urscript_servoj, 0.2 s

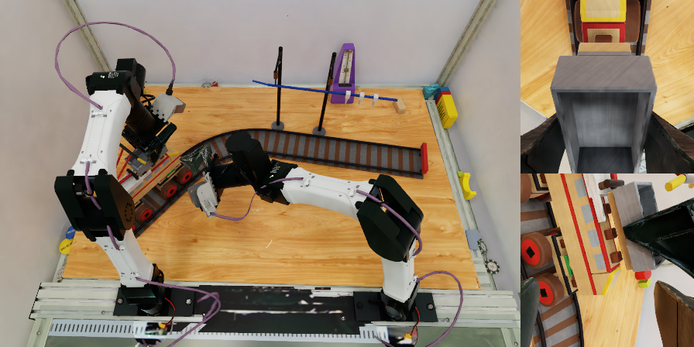R joints 57 111 82 10 -32 -70, 261 211 208, -1 96 -26, 51 23 83, 80. L joints 2 104 107 -84 6 41, 336 326 199, 16 -10 -98, -63 -78 -2, 52. Camera -178 10 953, 51 3 -86, 2 -100 -2
servoj([0.9930, 1.9345, 1.4298, 0.1762, -0.5627, -1.2181]) # right
rq_move(21) # right
servoj([0.0309, 1.8125, 1.8715, -1.4726, 0.0980, 0.7171]) # left
rq_move(103) # left

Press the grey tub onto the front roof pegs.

servoj([0.0302, 1.8151, 1.8651, -1.4666, 0.0900, 0.7176]) # left
rq_move(140) # left
